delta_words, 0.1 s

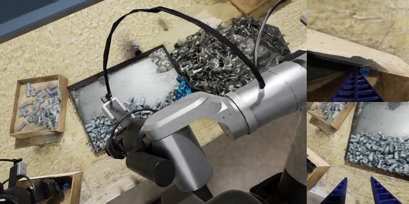R -96 558 73, -52 82 22, 71 28 65, 40. L -324 732 -84, 17 97 19, 85 -24 46, 1. Camera 757, 1 96 29, 100 -1 0

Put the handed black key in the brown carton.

R right 0 open 1 L away 1 tipaway 0 close 1
